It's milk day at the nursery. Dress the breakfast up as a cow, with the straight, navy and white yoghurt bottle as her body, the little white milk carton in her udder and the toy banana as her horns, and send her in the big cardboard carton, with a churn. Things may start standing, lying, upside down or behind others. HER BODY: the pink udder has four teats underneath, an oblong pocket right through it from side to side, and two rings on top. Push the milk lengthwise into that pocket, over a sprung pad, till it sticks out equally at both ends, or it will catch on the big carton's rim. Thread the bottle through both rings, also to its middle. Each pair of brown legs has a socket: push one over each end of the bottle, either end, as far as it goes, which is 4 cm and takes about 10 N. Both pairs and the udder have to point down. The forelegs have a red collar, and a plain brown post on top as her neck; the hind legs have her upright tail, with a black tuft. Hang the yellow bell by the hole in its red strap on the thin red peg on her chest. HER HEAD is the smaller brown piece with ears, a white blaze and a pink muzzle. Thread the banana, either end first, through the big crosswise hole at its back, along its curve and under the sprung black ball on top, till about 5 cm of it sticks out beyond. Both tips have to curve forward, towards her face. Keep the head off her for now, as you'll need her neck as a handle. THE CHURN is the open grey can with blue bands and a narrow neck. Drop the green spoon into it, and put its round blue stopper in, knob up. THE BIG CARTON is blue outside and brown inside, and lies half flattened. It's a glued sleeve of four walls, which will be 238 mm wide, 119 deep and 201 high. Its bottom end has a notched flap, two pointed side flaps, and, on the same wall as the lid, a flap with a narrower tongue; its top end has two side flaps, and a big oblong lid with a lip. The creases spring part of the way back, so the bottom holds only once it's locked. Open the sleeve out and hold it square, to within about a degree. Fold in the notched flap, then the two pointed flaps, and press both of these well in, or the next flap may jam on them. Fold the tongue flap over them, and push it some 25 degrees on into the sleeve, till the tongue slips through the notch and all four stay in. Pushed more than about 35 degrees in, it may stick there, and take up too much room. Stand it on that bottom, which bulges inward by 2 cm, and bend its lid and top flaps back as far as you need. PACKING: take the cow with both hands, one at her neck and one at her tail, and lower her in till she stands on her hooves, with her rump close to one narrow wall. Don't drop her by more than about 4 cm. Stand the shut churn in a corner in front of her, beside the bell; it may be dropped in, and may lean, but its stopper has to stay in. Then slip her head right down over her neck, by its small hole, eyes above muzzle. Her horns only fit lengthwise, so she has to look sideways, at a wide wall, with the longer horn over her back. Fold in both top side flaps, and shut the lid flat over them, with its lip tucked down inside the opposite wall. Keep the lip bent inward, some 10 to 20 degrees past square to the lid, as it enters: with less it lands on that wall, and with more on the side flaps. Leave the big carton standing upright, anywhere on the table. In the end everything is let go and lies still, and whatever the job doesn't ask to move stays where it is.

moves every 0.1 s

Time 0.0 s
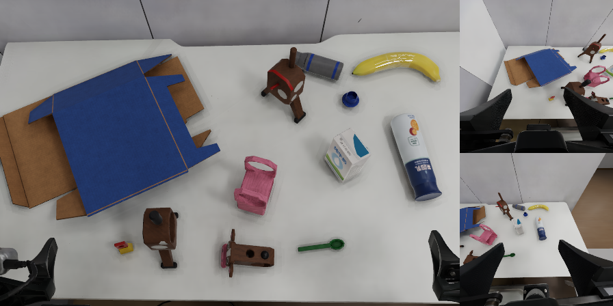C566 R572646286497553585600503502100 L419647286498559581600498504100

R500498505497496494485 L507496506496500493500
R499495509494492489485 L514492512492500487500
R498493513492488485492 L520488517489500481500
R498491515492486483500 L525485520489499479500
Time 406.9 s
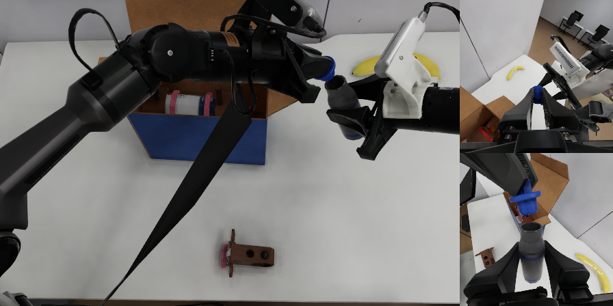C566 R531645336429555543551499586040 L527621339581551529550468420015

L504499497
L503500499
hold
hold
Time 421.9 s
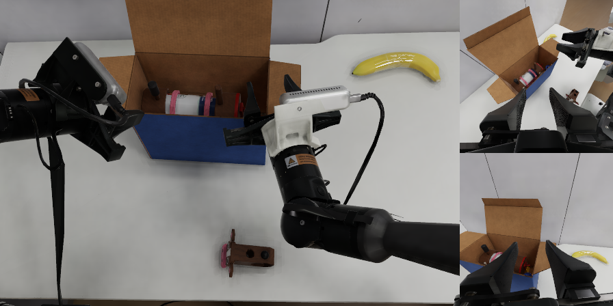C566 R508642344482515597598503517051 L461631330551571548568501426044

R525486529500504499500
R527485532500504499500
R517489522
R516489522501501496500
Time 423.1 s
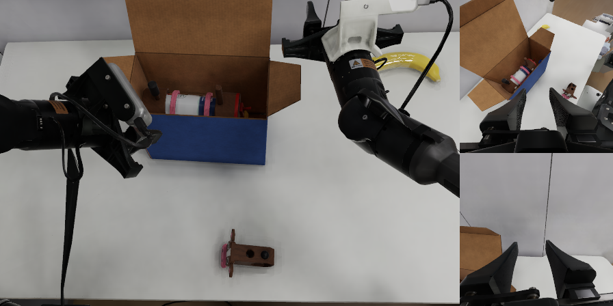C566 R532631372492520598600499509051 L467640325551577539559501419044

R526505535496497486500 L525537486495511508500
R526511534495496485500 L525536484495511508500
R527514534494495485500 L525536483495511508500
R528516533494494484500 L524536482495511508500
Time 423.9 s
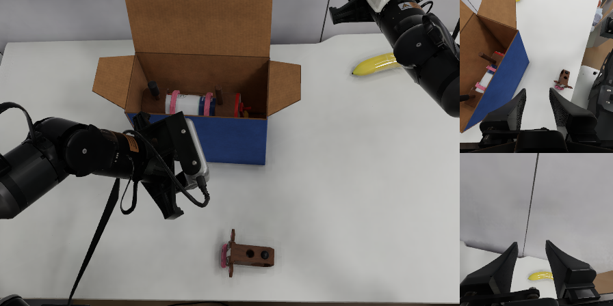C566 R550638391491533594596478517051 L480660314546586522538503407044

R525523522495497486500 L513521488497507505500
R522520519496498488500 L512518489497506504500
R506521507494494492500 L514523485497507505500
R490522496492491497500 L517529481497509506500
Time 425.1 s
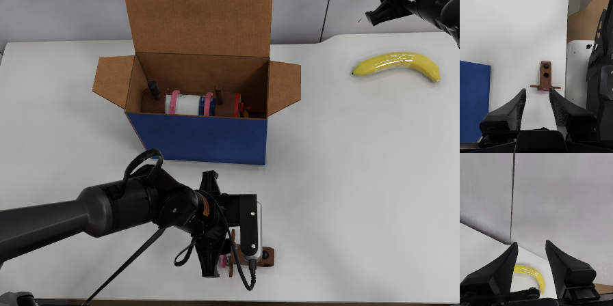C566 R565652401483551584586467537051 L494687293532595504504503400044

R530542507489490488500 L508524481499507505500
R530542505489490489500 L507521483499506504500
R530543502489489490500 L504515488499504503500
R530544500489489491500 L502509493499502502500
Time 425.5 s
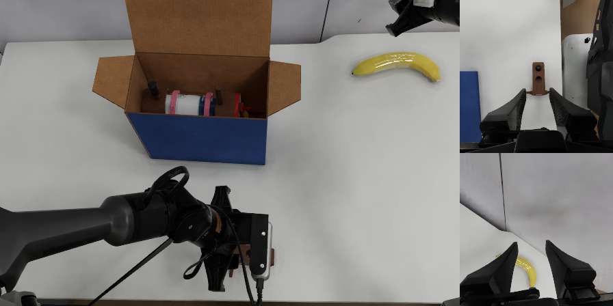C566 R574664403479562576579464550051 L497692289530596502498503400044

R530544498489489491500 L500505496
R529544495489489492500 L500504497
R529545492489489493500 L500504497
R528545491489489493500 L499504496
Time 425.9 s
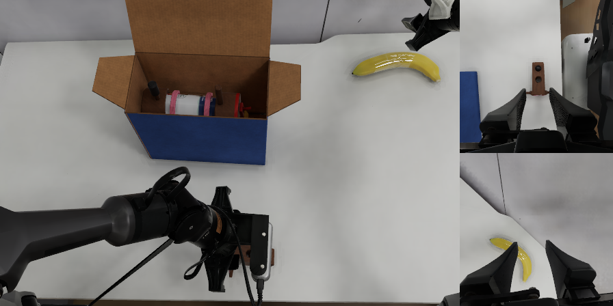C566 R582676401475571566570466563051 L497692289529596502498502400044

R528545488489488494500 L500504497
R527545486489488495500 L500504497
R525542485490489496500 L499503496
R519532487493492496500 L499503497
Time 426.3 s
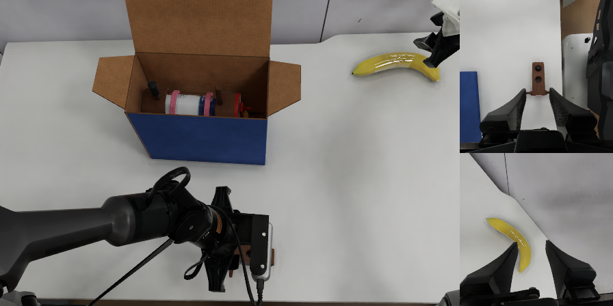C566 R590688398470577556562471573051 L497692289529596502498503400044

R515528488493493497500 L500504497
R513525489494493497500 L500503497
R513524489494494498500 L500503497
R513523489495494498500 L499503496
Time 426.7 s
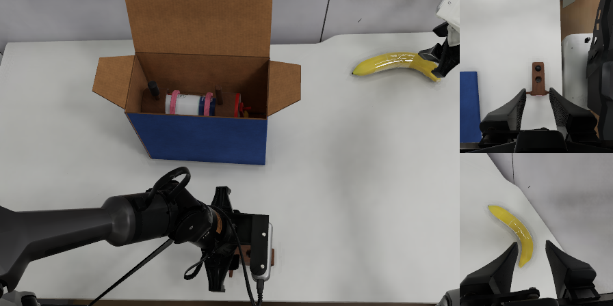C566 R593693396468580550557474578051 L497692289529596502498503400044

R512521490495495498500 L499503497
R510518492496496498500 L500503497
R508516492496497498500 L499503496
R508516492496497498500 L500503497
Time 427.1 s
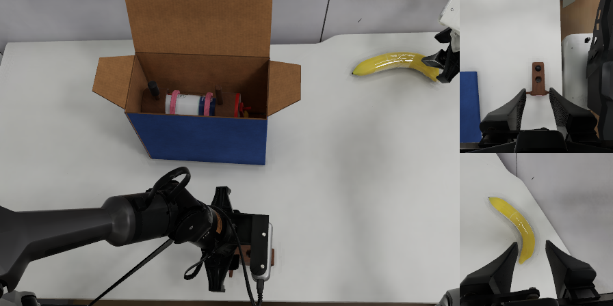C566 R595697394466581547554476581051 L497692289529596502498503400044

R508516492496497498500 L500503497
R508516492496497498500 L499503496
R507513493497497498500 L500503497
R505511494497498498500 L500503497
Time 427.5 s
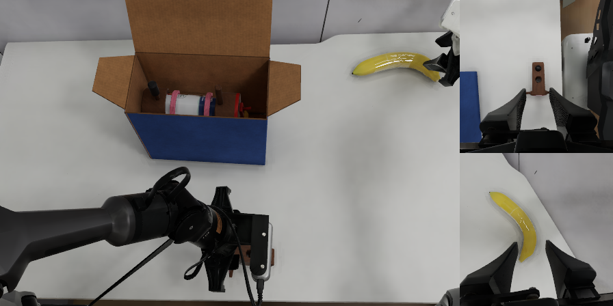C566 R596699393466582545552477582051 L497692289529596502498503400044

R505509495498498499500 L500503496
R504509496 L500503497
R504509495 L499503497
R503509495 L499503497
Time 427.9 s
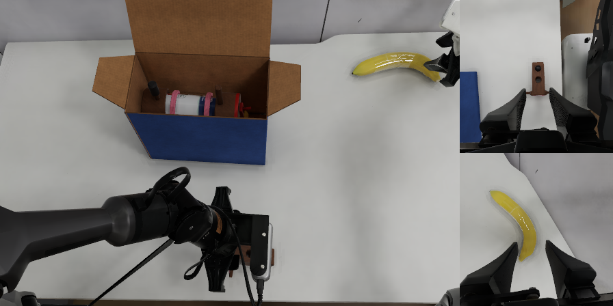C566 R596699393465583545551477583051 L497692289529596502498503400044

R503508495 L499503497
R503508495 L499503497
R503508496 L500503497
R503508496 L499503497
R503508496 L499503497
R503507496 L499502498
R503506496 L499502498
R503506497 L500502498
R502506497 L500502498
R502506497 L500502498
R502506497 L500502499
R502506497 L499502499
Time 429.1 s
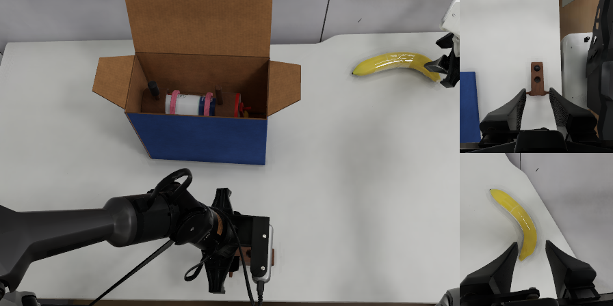C566 R597699393465583544551477583051 L497693288529596501497502400044

R502506497
R502505497
R502503498
R501502498
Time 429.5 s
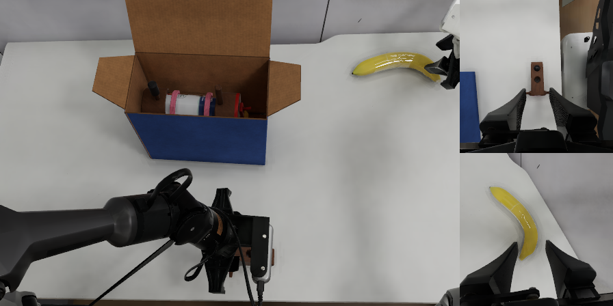C566 R597700393465583543551478583051 L497693288529596501497502400044

R500502498
R500501499
R500502499
hold
R500501499
R500501499
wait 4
R498506501498501499500 L503505500500500502500
R496510504 L505510500500500504500
R494512507497502500500 L507512501500500504500
R492512509497502500500 L509511503501500504500
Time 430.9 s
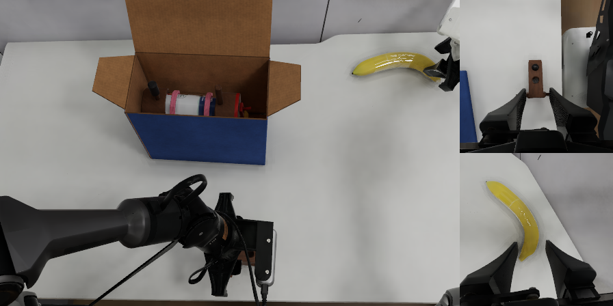C566 R598703393467585542551479583051 L496697288524597500497501400044

R492510509 L509509503
R492508507 L509507503
R493507506 L508506503501500500500
R494506506 L509505504
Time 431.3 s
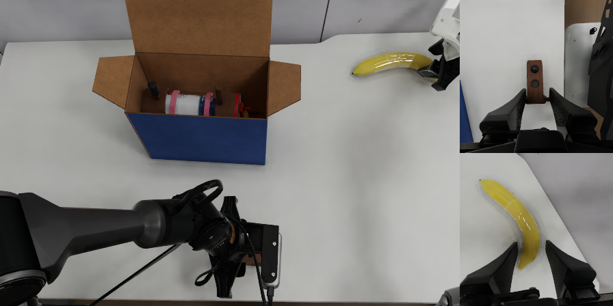C566 R596707394467585540552481583051 L497701287520598500497501400044

R494506506 L508504504
R495506506 L508504504
R495506507 L508504504
R495505507 L508504503
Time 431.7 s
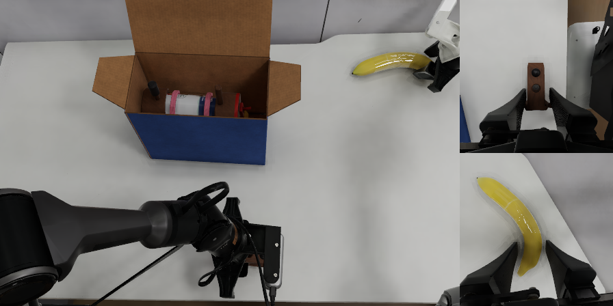C566 R595710395466586539552482584051 L498703288520598501497501400044

R496502506500501500460 L507502503501500498460
R497500505500501500460 L506500503501500498460
R498499504501501500463 L506498503501500498471
R497500503501500500470 L505498502501500498471
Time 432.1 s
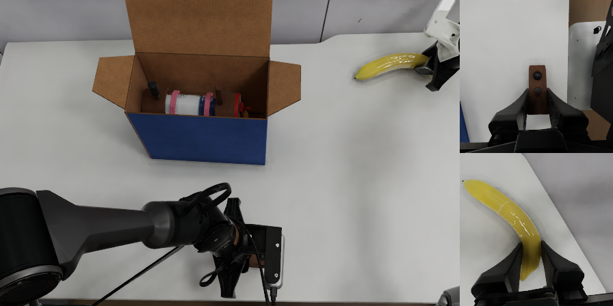C566 R595711396467586540552482583031 L498704288520598501497502400030

R497499502501500500470 L505498502501500499471
R497499502500500500471 L505498502
R497499502 L505498503
R497499503 L505498503
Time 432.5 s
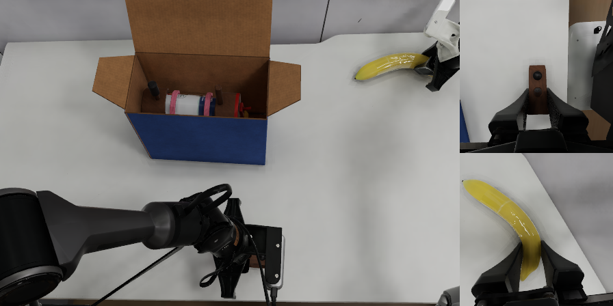C566 R595711396467586539552482583031 L498704288520598501497502400030

R497499503 L505498503
R497499502 L505498503
R497499502 L505498503
R496499502 L504498502
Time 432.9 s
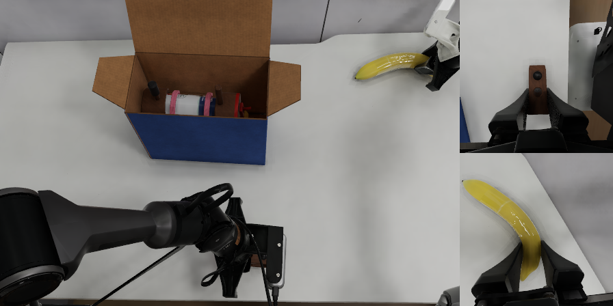C566 R595711396467586540552482583031 L499704288520598501497502400030

R496499502 L502498501
R497499502 L501499501
R497499502 L501499501
R496499502 L501498501
R496499502 L501498501
R496499502 L501499501
R497499501 L501499501
R496499501 L501498501
R497499501 L501499501
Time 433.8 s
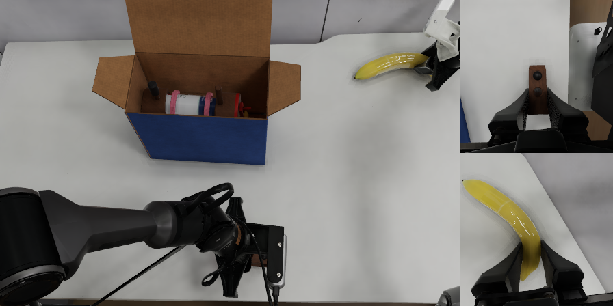C566 R594711396467586540552482583030 L499704288520598501497502400030

R498499501 L501499501
R498499501 L501498501
R498499501 L501498501
R498499501 L501499501
R498499501 L501499501
R498499501 L501498501
L501498501
L501499501
hold
R499499501501500500514 L501498501
R500499501501500500508 L501498501
R500499501501500500506 L502498501
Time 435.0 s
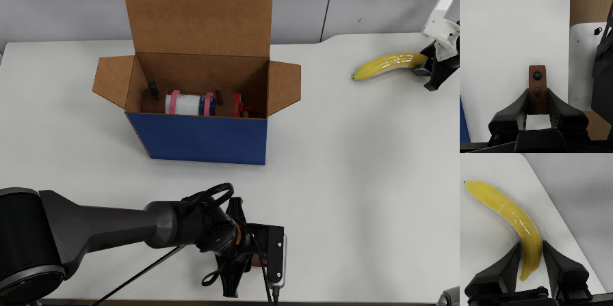C566 R594711396467586539552482583039 L499704288520598501497502400030

L501498501
R500500500500500501500
R501501500499500501500
R501502500
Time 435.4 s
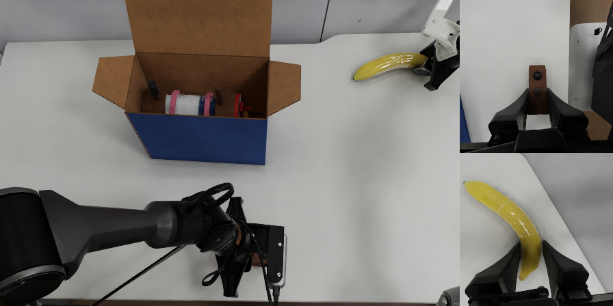C566 R594711397467586539552482584038 L499704288520598502497502400030

R501503500498499501500
R501503500
R501502499
R501501499499499500462
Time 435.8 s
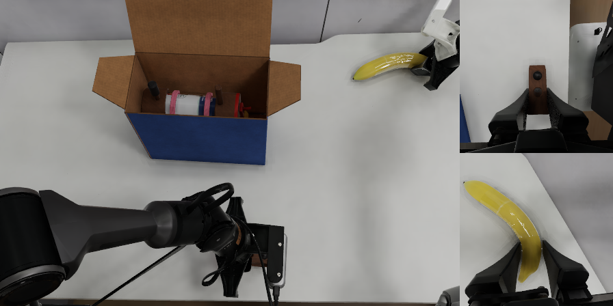C566 R593712397466586538551484584035 L499704288520598502497502400030

R501501499500500500462
R501501500500500500469
R501501500500500500470
R501501499500500500470
R501501500
R501493496 L500488500
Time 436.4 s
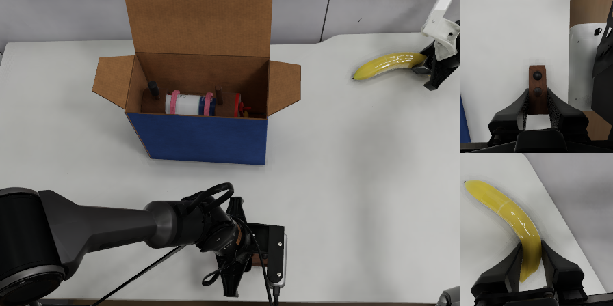C566 R593712397466586538551484584031 L500704288521598502497502400030

R501486493 L500477500499499499490
R501480491 L501473499496494499490
R502474492 L500476498492489500490
R495470493500504503490 L500480499489483500490
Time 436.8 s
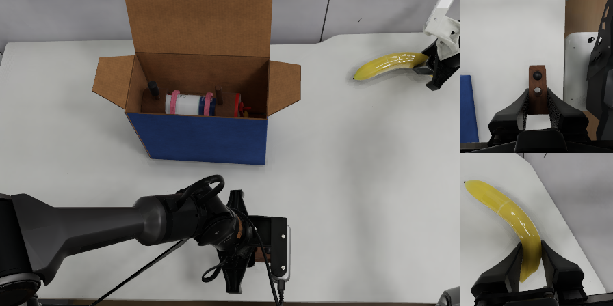C566 R592707394465586536551485585031 L501695289523597500502500400030

R487468492498508506490 L501482499486479499490
R481467492497512509490 L503483499485477498490
R477466492496513511490 L504483499485477498490
R473466492496513512490 L505482499484477497490
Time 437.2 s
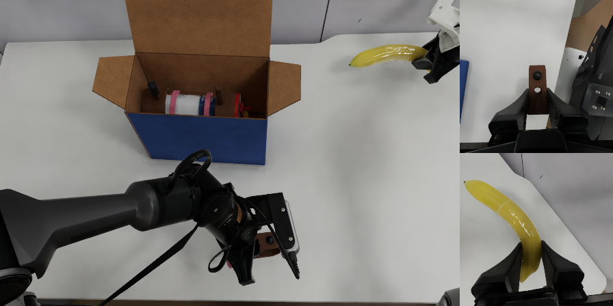C566 R588697391463585537562492578031 L503689290526596493526486404030

R473466492496513512490 L505481498484477497490
R473467489496512513490 L506480498484477497490
R473468488495512513490 L506479499484478497490
R472468486495512513490 L507478500483478496490
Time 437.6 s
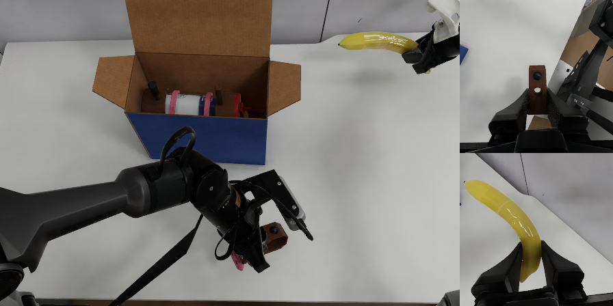C566 R580688387459583538572505569031 L505683292532594486547472416030

R472468486495512512490 L507478501483478496490
R472468485495511512490 L507477502483478496490
R473469484494511512490 L507477502483478496490
R473470483494511512490 L507476503483479495490
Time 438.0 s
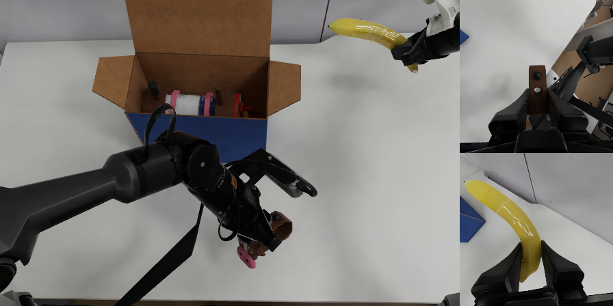C566 R571679382454580538580518558031 L507676294540590480564457436030

R472470482494511512490 L507476504482479495490
R472471481494511512490 L507475505482479495490
R472471481494511513490 L507474506482479495490
R473472480494511513490 L506474507482480494490
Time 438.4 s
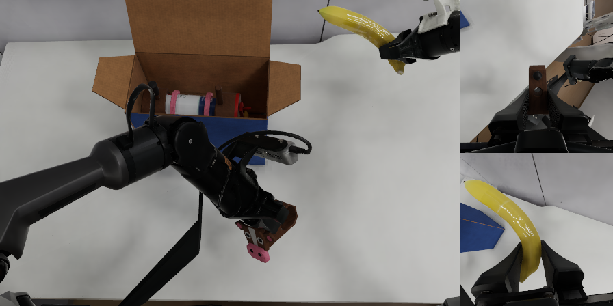C566 R562671376449577538583532546031 L509669297549584475573445460030

R473472479493511513490 L506474508482480494490
R473473478493511512490 L506474510483480494490
R473474477493511512490 L505473511483480494490
R473475475493511512490 L504473512482480494490
